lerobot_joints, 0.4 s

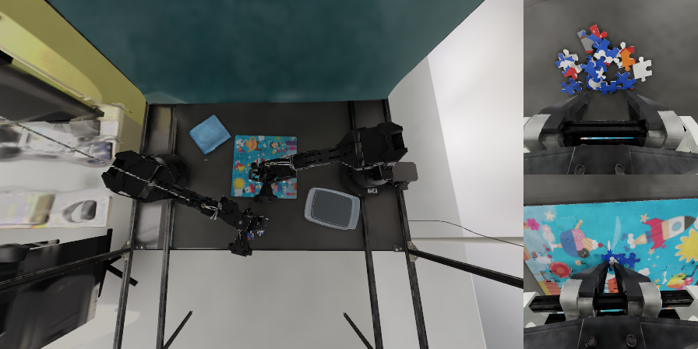R joints 3 28 6 0 57 -85, -19 -18 18, -1 -1 -100, 5 100 -1, 5. L joints -27 28 5 1 58 77, -197 58 23, 0 -1 -100, 23 97 -1, 51. Camera -156 -10 807, 20 2 -98, 0 -100 -2
{"right_j1.pos": 3.1, "right_j2.pos": 28.5, "right_j3.pos": 5.8, "right_j4.pos": 0.2, "right_j5.pos": 56.6, "right_j6.pos": -84.8, "right_grip.pos": 8, "left_j1.pos": -26.7, "left_j2.pos": 27.7, "left_j3.pos": 4.9, "left_j4.pos": 0.6, "left_j5.pos": 57.7, "left_j6.pos": 76.6, "left_grip.pos": 80}

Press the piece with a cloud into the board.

{"right_j1.pos": 3.5, "right_j2.pos": 28.4, "right_j3.pos": 5.7, "right_j4.pos": -0.1, "right_j5.pos": 56.7, "right_j6.pos": -84.4, "right_grip.pos": 5, "left_j1.pos": -26.8, "left_j2.pos": 28.8, "left_j3.pos": 5.1, "left_j4.pos": 0.6, "left_j5.pos": 57.0, "left_j6.pos": 76.3, "left_grip.pos": 81}
